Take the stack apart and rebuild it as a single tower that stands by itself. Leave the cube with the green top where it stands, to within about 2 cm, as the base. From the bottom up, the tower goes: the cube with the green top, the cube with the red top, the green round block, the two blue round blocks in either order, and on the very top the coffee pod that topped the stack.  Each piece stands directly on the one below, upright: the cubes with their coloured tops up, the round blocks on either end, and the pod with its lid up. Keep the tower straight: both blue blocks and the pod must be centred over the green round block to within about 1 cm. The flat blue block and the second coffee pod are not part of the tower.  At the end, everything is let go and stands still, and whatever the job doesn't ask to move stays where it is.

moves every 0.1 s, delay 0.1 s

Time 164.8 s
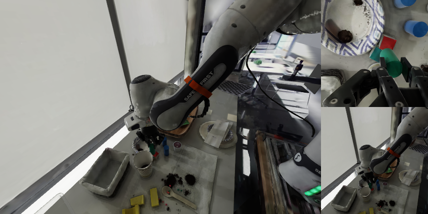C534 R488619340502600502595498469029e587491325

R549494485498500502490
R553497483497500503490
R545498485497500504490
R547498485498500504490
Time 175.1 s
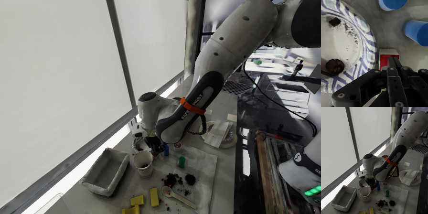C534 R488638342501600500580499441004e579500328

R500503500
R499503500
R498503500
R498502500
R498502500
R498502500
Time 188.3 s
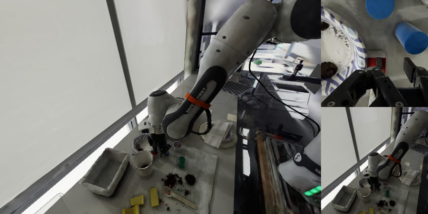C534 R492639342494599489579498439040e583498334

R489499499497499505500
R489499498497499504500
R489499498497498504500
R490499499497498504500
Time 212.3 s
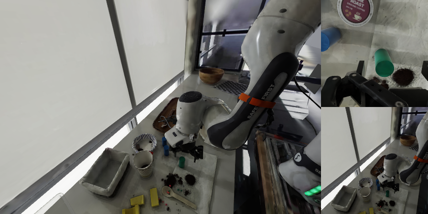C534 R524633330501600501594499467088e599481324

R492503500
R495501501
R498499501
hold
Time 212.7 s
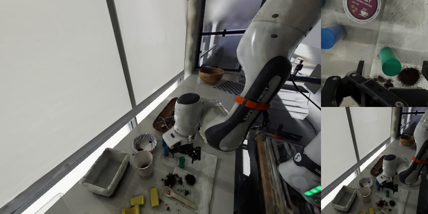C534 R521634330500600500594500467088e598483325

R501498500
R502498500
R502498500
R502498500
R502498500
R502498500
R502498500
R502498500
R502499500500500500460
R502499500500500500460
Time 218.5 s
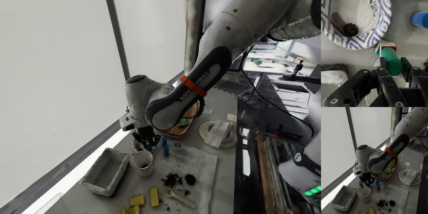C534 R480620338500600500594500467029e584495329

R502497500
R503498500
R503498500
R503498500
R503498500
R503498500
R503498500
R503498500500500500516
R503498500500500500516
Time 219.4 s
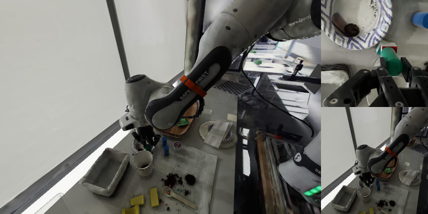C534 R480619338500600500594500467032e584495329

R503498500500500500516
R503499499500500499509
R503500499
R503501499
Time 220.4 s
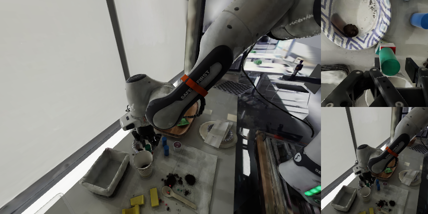C534 R481619338500600500594500467046e585494329

R501476502500500500516
R510462507500502500528
R519451510499504500519
R528472510499505499527
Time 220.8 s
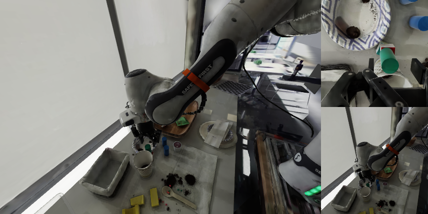C534 R481612341500600502594501466067e587492328

R536496508498504499521
R539519505498504499512
R536535502497504500500
R531541503497505502500
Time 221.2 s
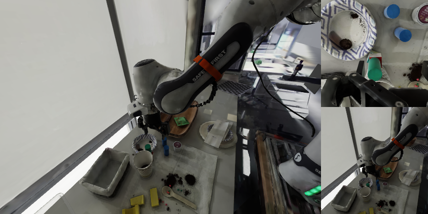C534 R494613345503600502592498461088e593487328

R525538503498505503500
R519535503498505503500
R514531503499505503500
R509528502499504503500
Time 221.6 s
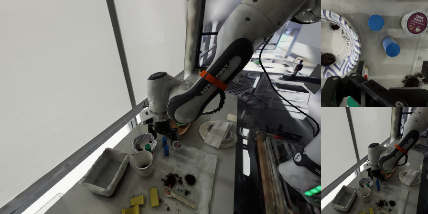C534 R502623347503600501590498457088e593487329

R502521501499503503500
R498520501499503503500
R495520501499503503500
R494520501500503503500
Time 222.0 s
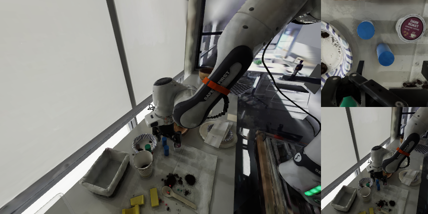C534 R504627347502600500589498454088e593487330

R494520501500503502500
R493518501500502502500
R492517501
R491517501
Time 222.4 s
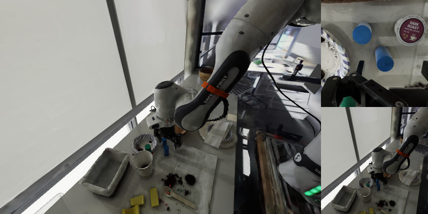C534 R505630347502600499588498452088e592489331

R491517501501501502500
R490515500
R490513500
R489510500
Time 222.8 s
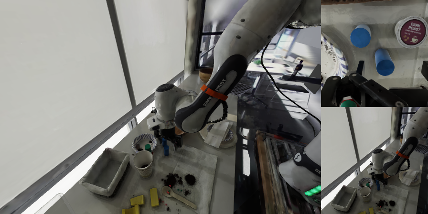C534 R506633347503600500587497451088e591490331

R489508501
R489507501
R489507501
R491507501
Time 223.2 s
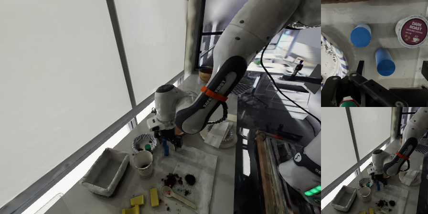C534 R505633347501600500587499451088e590490331

R492506501
R494503501
R496501502
R498499501
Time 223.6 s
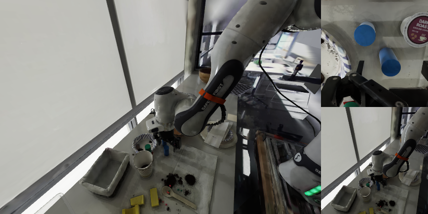C534 R503635347501600500587500451088e589491332

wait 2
R502499500
R502499499
R502499499
R502499499
R502499500
R502499500
R502499500
R502499500500500500460
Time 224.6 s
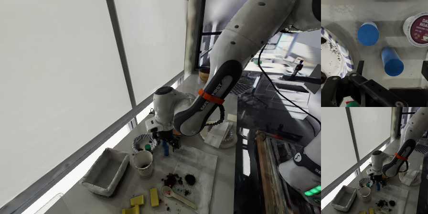C534 R502635347500600500587500451086e589492332

R502499500500500500460
R502499500500500500460
R502499500500500500460
R502499500500500500460
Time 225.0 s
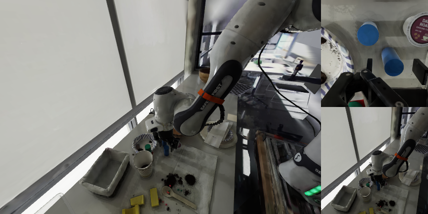C534 R502635347500600500587500451056e589492332

R502499500500500500460
R502499500500500500460
R502499500500500500463
R502499500500500500471
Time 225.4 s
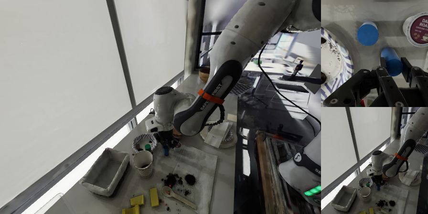C534 R503635347500600500587500451029e589492332

R502499500500500500471
R502499500500500500471
hold
hold
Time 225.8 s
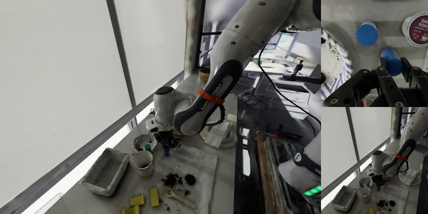C534 R503635347501600500587500451029e589491332

hold
hold
R498487500
R497474499
R491455496
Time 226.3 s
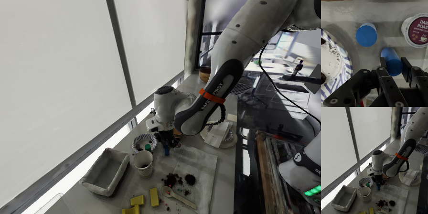C534 R502632348500600501587501451029e591489330

R486439491
R477430486
R469427483
R464430481497500499490
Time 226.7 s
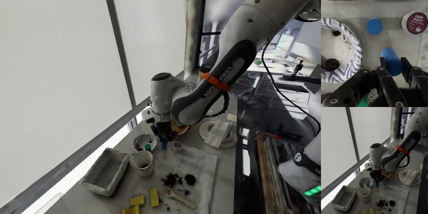C534 R497612346499600503587502451029e596485327

R461436480496500499490
R460454479496500499490
R462470480496500498490
R466484481496501498490
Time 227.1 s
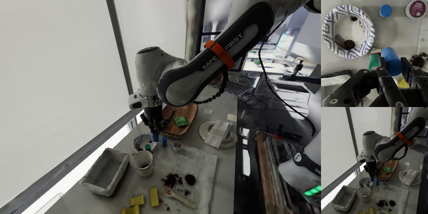C534 R489597343499600504588503452029e597483324

R472502485495501498490
R477515488495501498490
R482522491495501498490
R484523492496501498490
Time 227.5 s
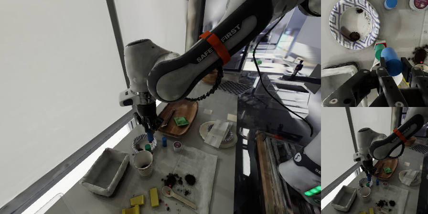C534 R485596340499600503588502452029e595484324

R484519493496501499490
R484516493497501499490
R485515494
R485515495
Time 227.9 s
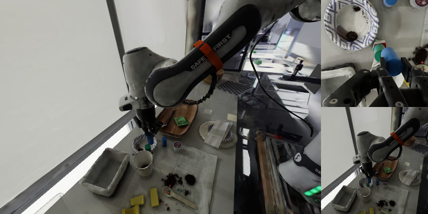C534 R484600340501600502587500452029e593486325

R486514495
R486512496
R485509497
R485508497
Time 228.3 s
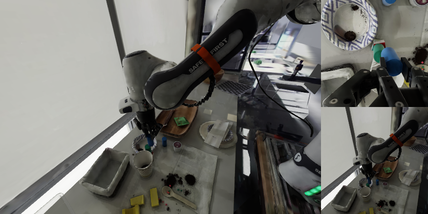C534 R484602339502600501587499451029e591487326

R485507497
R487507498
R491506499
R495503500
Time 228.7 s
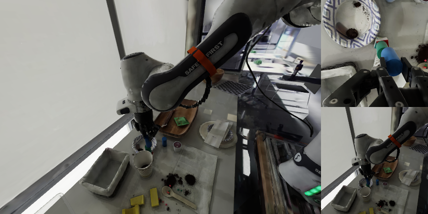C534 R481603338501600500587499451029e590489326

R498501501
hold
R502497500
R502497499
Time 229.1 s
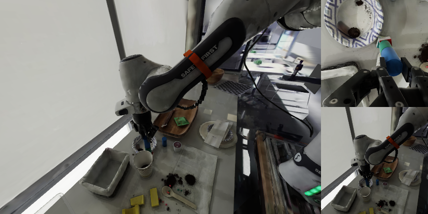C534 R480604339501600500587499451029e588490326

R503498499
R503498499
R503498499
R503498499
R503498499
R503498499
R503498499500500500516
R503499499500500500516
R503499499500500500516
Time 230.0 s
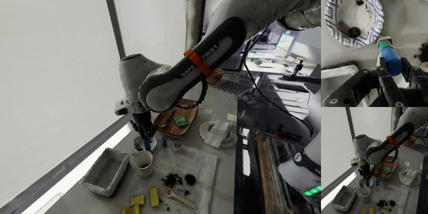C534 R480604339500600500587500451040e589490326

R504500499500500500509
R503501499
R502501500
hold
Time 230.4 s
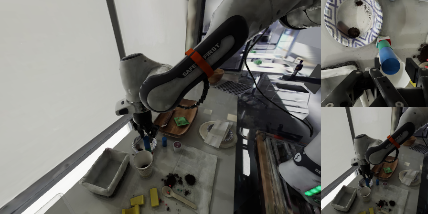C534 R481603338501600500587499451045e589489326

hold
hold
hold
hold
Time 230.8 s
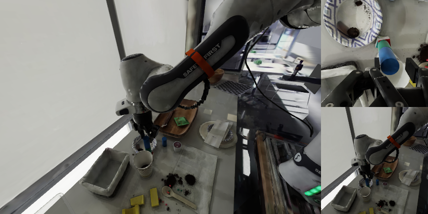C534 R481604338501600500587500451045e590489326

R502488503
R505475506
R515479516500499500500
R526487525499497499500
R535498530499495498500
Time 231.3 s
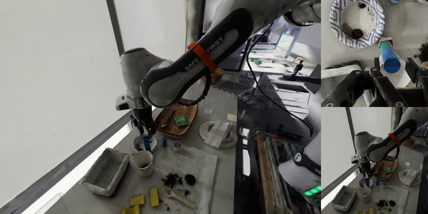C534 R483599344499600501587502450045e593487326

R534515529499494498504
R529527525499493499500
R524536520499493499500
R517530513499494500500
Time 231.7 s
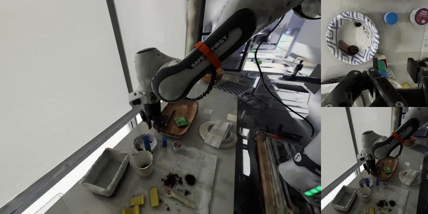C534 R491604351500600501588500453049e596485328

R514532513499494500500
R512535514499493500500
R512541517499493500500
R508535515499493500500
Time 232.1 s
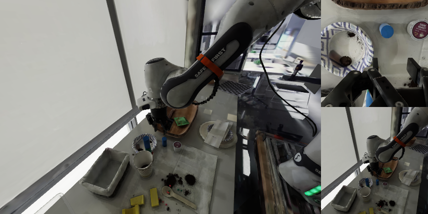C534 R497612355500600500590500456049e596486330

R506537515500493500500
R505536514500492500500
R504535513501492500500
R502528510500493500500
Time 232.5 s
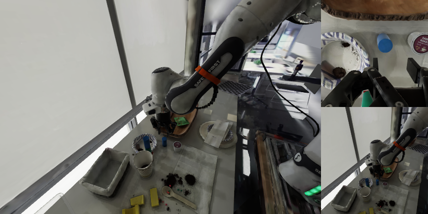C534 R501622359500600500591500458049e594488333

R500525509500493500500
R498523507501493500500
R497522507501493500500
R497521506501493499500
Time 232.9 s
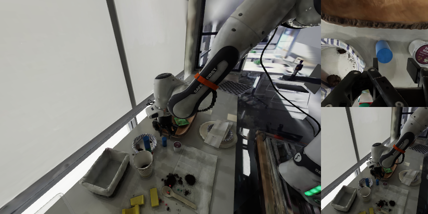C534 R502627361500600500592500461049e592490335

R496519505500494499500
R496518505501494500500
R494517505501494500500
R494517505501494500500
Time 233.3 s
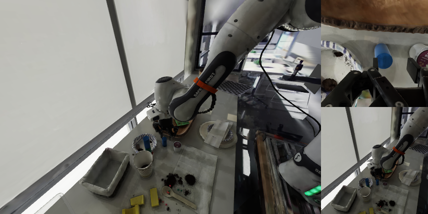C534 R503631361500600500593500463049e591491336

R495517504500495500500
R494514504500495500500
R494511504500495499500
R495511503500496499500
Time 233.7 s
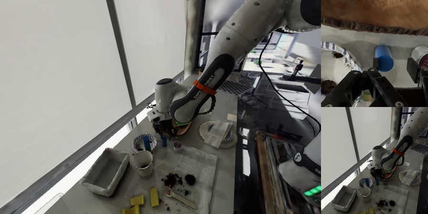C534 R503632361499600500593500464049e591492336

R495511503500496499500
R495511503500496499500
R495511503500496499500
R495511503500497499500
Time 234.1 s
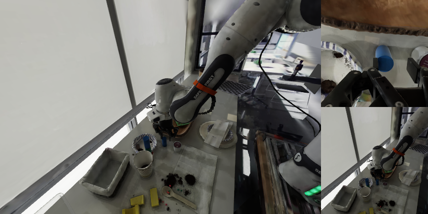C534 R502632362499600500594501465049e590493337

R496511502
R499510500
R502510499
R503509498
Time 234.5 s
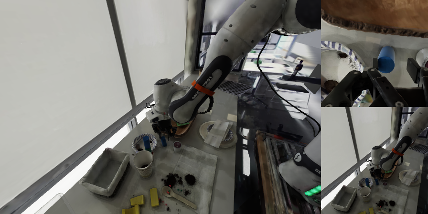C534 R500632363499600501594501466049e590493337

R504509497
R504509497
R504509497
R504509497
R504509497
R504509497
R504509497
R506507496
R508505496
R510503495
R512501495
R512499494
R513496494
R512493494
R512489494
R510488495
R509487495
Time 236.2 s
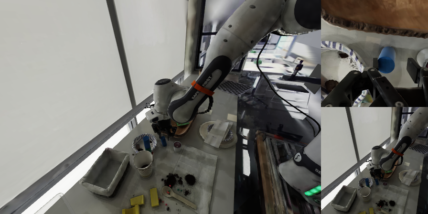C534 R500632363499600500594501467049e590493338

R507487496499499498522
R505488496499499498522
R504491497499500498535
R503495497500500498526
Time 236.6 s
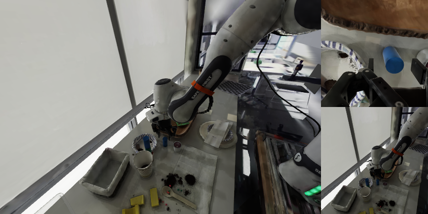C534 R500632363499600500594501467070e590494338

R503498497500500498518
R503501497500500498509
R503503497
R502502498
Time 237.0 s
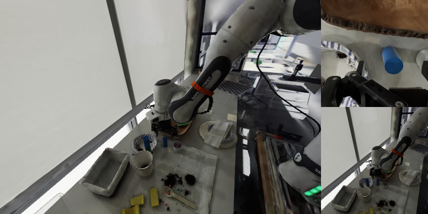C534 R501634362499600500595500467088e589494338

R500502499
R499501499
R498499500
R497497501
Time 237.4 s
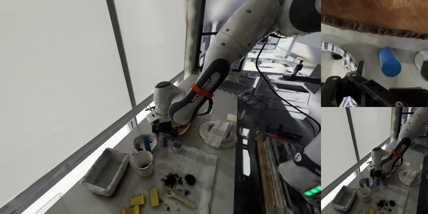C534 R502636362501600499595499468088e589495338

R496495501
R496495501
R496495501
R498496500
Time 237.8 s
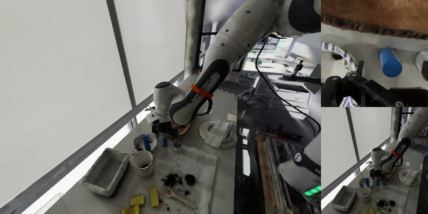C534 R501636362500600500595500468088e588495338

R500497500
R501498500
R502498500
R502498500
